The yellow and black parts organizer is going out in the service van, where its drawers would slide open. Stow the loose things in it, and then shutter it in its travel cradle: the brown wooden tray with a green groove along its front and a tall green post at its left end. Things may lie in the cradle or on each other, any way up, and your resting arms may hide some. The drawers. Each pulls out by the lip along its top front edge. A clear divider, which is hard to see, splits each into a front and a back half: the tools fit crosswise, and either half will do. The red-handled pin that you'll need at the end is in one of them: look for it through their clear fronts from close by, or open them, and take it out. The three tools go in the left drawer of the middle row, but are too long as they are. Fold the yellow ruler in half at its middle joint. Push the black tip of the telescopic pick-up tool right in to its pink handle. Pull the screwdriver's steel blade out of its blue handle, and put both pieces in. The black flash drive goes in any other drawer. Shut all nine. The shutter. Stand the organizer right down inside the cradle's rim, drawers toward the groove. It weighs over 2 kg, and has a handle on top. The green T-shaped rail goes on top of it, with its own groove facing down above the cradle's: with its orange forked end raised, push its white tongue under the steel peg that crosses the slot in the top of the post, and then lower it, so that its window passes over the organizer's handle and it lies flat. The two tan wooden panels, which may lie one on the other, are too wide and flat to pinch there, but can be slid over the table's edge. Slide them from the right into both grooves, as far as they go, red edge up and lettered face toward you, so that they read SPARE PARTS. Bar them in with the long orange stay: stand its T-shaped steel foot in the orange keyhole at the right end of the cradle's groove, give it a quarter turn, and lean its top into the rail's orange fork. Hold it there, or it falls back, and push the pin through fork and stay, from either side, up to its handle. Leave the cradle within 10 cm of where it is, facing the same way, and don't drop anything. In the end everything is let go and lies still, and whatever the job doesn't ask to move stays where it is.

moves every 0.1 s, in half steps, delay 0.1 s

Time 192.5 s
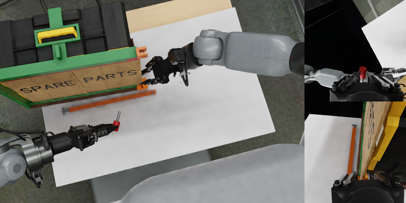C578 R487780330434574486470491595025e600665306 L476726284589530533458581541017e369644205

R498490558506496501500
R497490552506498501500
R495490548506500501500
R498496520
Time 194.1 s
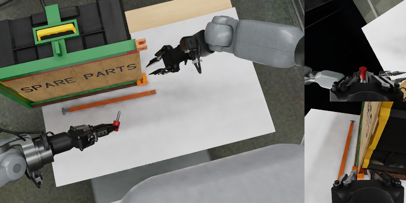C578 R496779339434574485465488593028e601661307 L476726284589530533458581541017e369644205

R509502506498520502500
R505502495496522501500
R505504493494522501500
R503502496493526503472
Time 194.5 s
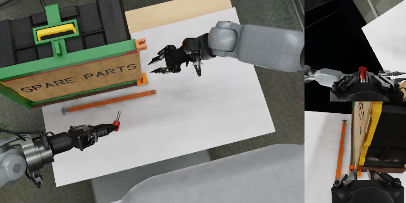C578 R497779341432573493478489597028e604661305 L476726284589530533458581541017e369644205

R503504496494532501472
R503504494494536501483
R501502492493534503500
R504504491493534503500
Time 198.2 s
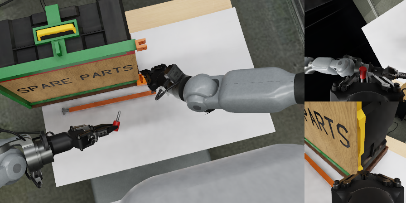C578 R488780339441571538556502583000e606674297 L476726284589530533458581541017e369644205

R518500501
R516500499
R514500501
R514500499
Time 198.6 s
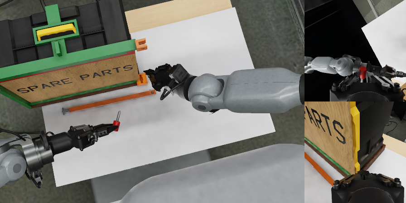C578 R492780339441571538556502583000e608672296 L476726284589530533458581541017e369644205

R510500500
R506500499
hold
hold
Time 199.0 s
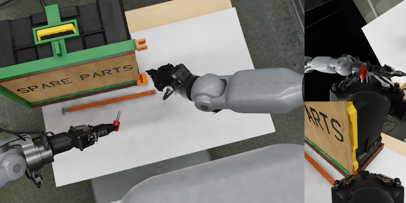C578 R494780339441571538556502582000e610672296 L476726284589530533458581541017e369644205

hold
R482500501
R463500501
R451500499
R452498497
R462498495
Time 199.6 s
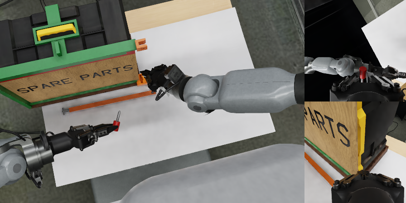C578 R488780338441571538556502583000e606674297 L476726284589530533458581541017e369644205

R470500495
R469496492
R466494488
R468490486
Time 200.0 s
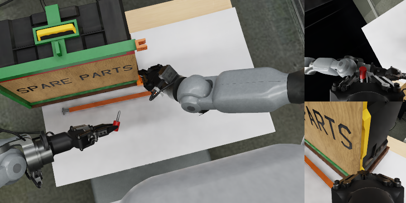C578 R486782339444572540558500582000e603676298 L476726284589530533458581541017e369644205

R468488486499496506500
R468488486499496506500
R470488486497496506500
R494488489497496506500
R516488493499496506500
R540490495
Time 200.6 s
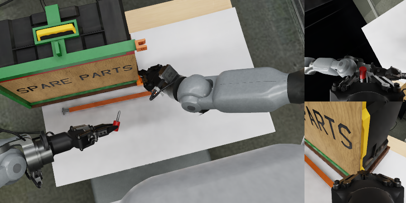C578 R486781338442572539557502582000e604675298 L476726284589530533458581541017e369644205

R561498501
R550502481500486498500
R528504456501470496500
R513502450503464496500e515466509
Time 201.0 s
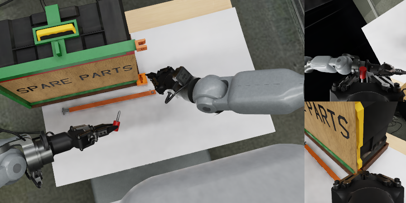C578 R493780336439571535552502585000e610671295 L476726284589530533458581541017e369644205

R507500450503464496500e506468513
R487504449503464496500
R468506450503464496500
R475504471502478498500
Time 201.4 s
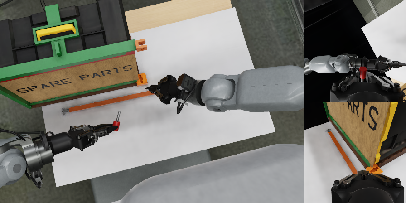C578 R493782322433572517524500597000e611666298 L476726284589530533458581541017e369644205

R462508487502482498527
R444516486502476498527
R437512487502476498521
R437514491502478498506
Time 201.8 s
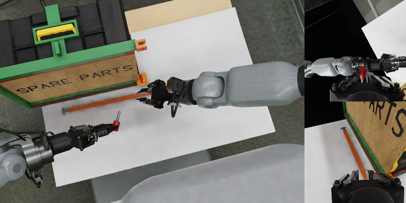C578 R484784317432573506508499600023e604668302 L476726284589530533458581541016e369644205

R430516493502476498500
R430516495504476499500
R449510499504486501500
R460508499502488500500
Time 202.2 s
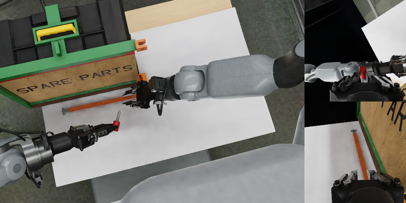C578 R472787315432574497493498600026e593671307 L476726284589530533458581541016e369644205

R464510498500488498500e454498520
R463508501502488498500e454498520
R467506500502490498500
R475504502502492500500
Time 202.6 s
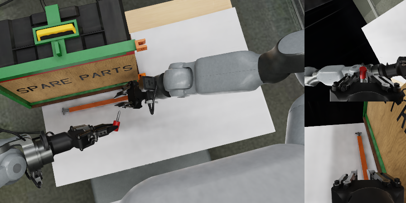C578 R466789313434574491485498599026e585671310 L476726284589530533458581541016e369644205

R480504500502494500500
R485504503500496498500
R484504501500494498500
R483502505
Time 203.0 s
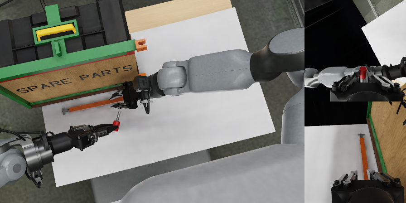C578 R462790313434575488480498598026e581672311 L476726284589530533458581541016e369644205

R483502505502496500500
R489502502
R495500505
R497500504
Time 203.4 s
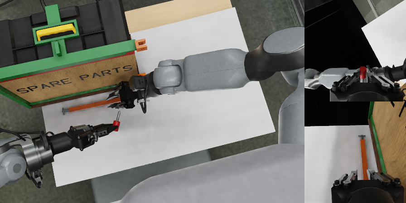C578 R460790313435575487478497597026e578673312 L476726284589530533458581541016e369644205

R499500504
R499500504
R499500506
R499500506
R499498504
R497498504
R497498504
R499498504
R499498504
R497498504
R497498504
R484524511
R468548521500498500500
R470544511
R475528502
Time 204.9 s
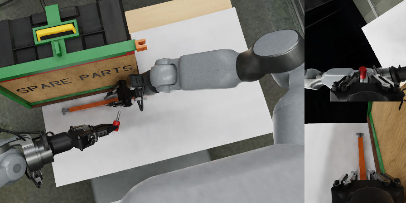C578 R457796315435575487477497597026e573676311 L476726284589530533458581541016e369644205

R482514497
R488510498
R492504501500500500473
R496502501500500500473
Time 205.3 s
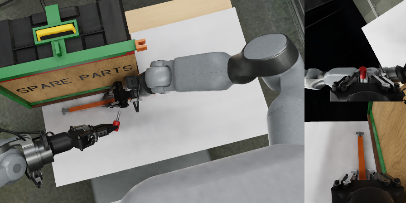C578 R454799315435575486477497597021e569678310 L476726284589530533458581541016e369644205

R498500502500500500483
R500500502500502500484
R500500502500502500484
R498500502500500500484
R500488498
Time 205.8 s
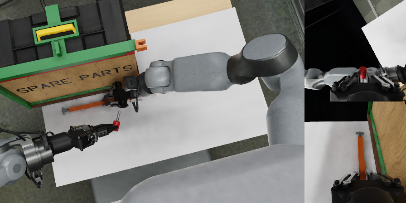C578 R454799315435575487477497597016e570678310 L476726284589530533458581541016e369644205

R501476496
R518444491
R535418488
R549426501513492504490
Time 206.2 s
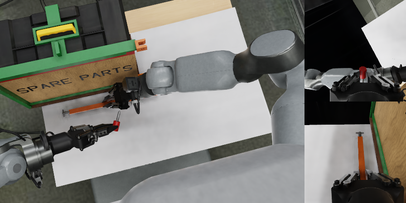C578 R456792312435575486476497597016e574674312 L476726284589530533458581541016e369644205

R556448514525482507490
R564462518530478505490e549442509
R562462517530478505490e545440508
R560462517530478505490
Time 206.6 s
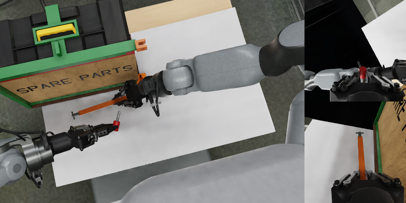C578 R465783312434574489466483592016e585665313 L476726284589530533458581541016e369644205

R558462517530478505490
R556462518530478505490
R553462520529478507490
R551462523529478507490
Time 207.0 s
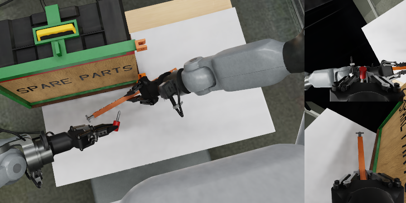C578 R478775314432573494450459577016e595655313 L476726284589530533458581541016e369644205

R548466525530478505490
R540466528530478505490
R535466529528478505490
R533466532528478505490
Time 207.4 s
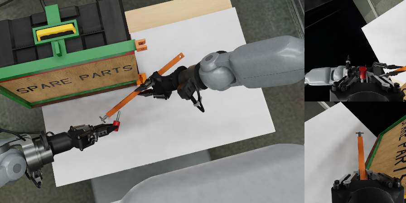C578 R486768318429571496440443556016e602648310 L476726284589530533458581541016e369644205

R530466536529478507490
R524468535529478507490
R523472539530478505490e508470499
R519474540530478505490e504472501
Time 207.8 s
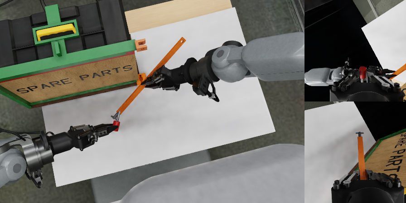C578 R492762322426568497435431532016e607643308 L476726284589530533458581541016e369644205

R518476538530476505490
R514478533530476505490
R514480533530478505490
R511480528528478505490
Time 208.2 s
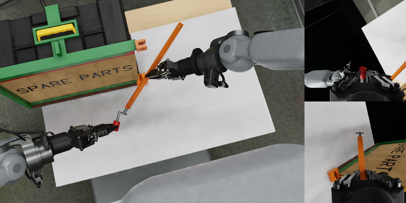C578 R495758328424565498435424504016e608639308 L476726284589530533458581541016e369644205

R511484526528478505490
R509486526529476507490
R508488524529476507490
R507492519530478505490
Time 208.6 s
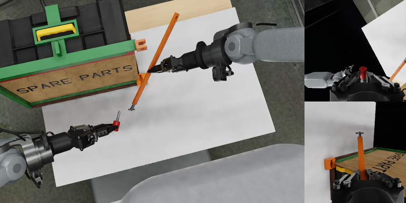C578 R497755331422562496440423477016e608638308 L476726284589530533458581541016e369644205

R503492515529478507490
R502492513529476507490
R502496513530476505490
R500496510530478505490
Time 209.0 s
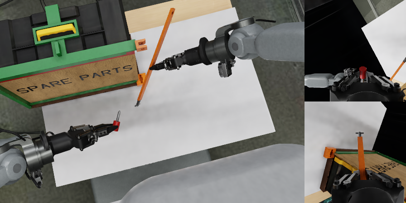C578 R498753333419559495450428451016e607638309 L476726284589530533458581541016e369644205

R500496510529478507490
R503496509529476507490e479492513
R503498509528476505490e477492514
R502496511528476505490
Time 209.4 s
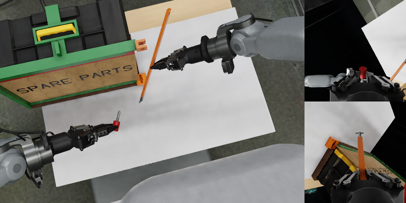C578 R498753334417556494462437432016e605637310 L476726284589530533458581541016e369644205

R499492514529476507490
R502496513530476505490
R500498510530476505490
R500496510529476507490
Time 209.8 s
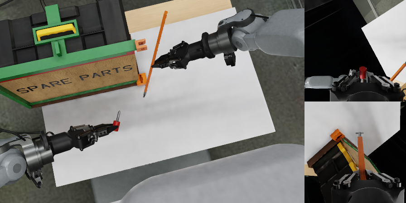C578 R499752335416554491479452415016e602637312 L476726284589530533458581541016e369644205

R500496510529478507490
R503498509530478505490
R503498509530476505490
R500496512530476505490
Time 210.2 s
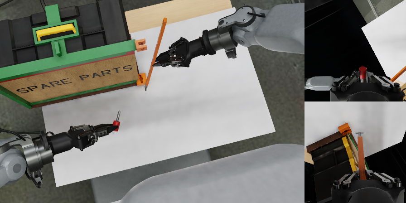C578 R499752336416552488496471404016e600637313 L476726284589530533458581541016e369644205

R499496514530478505490
R499496514530478505490
R499494514529476507490
R490506508518486501490e505518497
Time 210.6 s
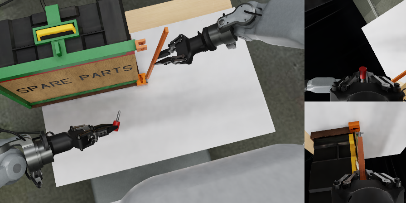C578 R500751337416551483517495402016e598637314 L476726284589530533458581541016e369644205

R483518505507498495490e509524494
R480514498
R485512495500500498490
R487512496
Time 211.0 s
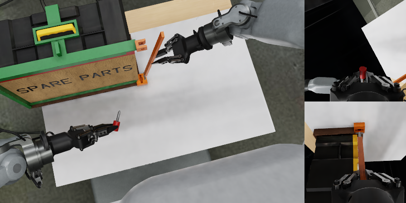C578 R498754338417554484520500402016e598640314 L476726284589530533458581541016e369644205

R486508498e505516495
R488510498500500498490e509520494
R489508502
R489506502502500498490
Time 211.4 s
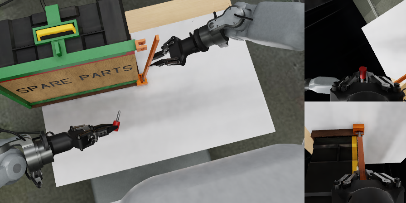C578 R496757337419556483520500402016e598643314 L476726284589530533458581541016e369644205

R492506501
R494500499
Re507506495
Re507506495
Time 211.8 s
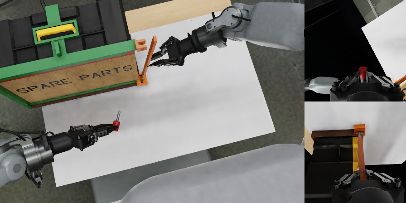C578 R495758337419557484520501402016e597643314 L476726284589530533458581541016e369644205

R498496502
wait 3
R494498499
R490498498
R490500498
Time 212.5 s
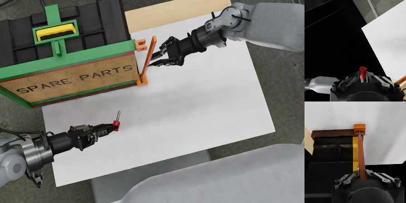C578 R494758337419557484520501402016e598644313 L476726284589530533458581541016e369644205

R492500497
R496504499e507514495
R496508499e507518493
R500510502
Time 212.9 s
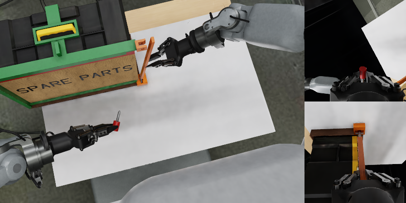C578 R493758336419556484521501402016e598645313 L476726284589530533458581541016e369644205

R502512502
R500512502
R496510499
R496510499
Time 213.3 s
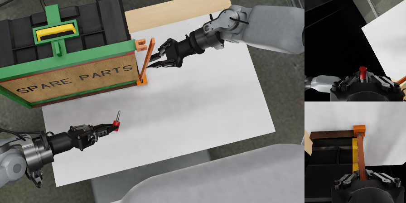C578 R493760336419556484520501402016e598647313 L476726284589530533458581541016e369644205

R496510501
R498506502e505514495
Re507510495
hold
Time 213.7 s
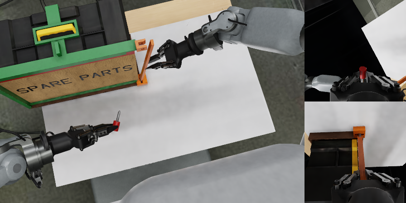C578 R493762336419557483521501402016e598649313 L476726284589530533458581541016e369644205

hold
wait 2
R499500504498518500490 L513492521495492495490
R501502504494532499490 L523486541490486490490
R505500495494536499490 L534482547490486488490
